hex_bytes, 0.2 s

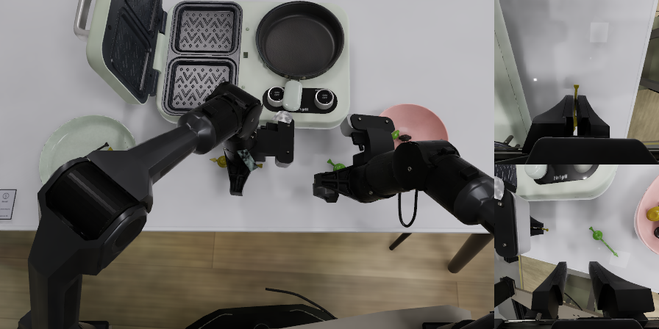R 113 775 238, -37 92 16, 93 36 8, 35. L -36 831 305, 4 100 -4, -14 -3 -99, 2. Camera 857, -4 94 34, 100 4 0

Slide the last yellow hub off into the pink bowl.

8008008008008008008FC7F98087DA7E4826638FFF
